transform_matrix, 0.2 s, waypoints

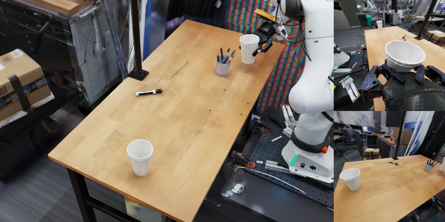R 406 -300 114, 25 86 -44, 96 -29 -2, 75. Camera -50 1011 989, 42 -60 -69, -82 -57 0
matrix: 0.140 0.958 0.251 0.406 0.418 -0.287 0.862 -0.300 0.898 -0.016 -0.440 0.114; gripper: 0.075

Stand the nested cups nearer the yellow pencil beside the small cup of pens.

matrix: 0.155 0.930 0.333 0.480 0.392 -0.368 0.843 -0.328 0.907 0.000 -0.422 0.094
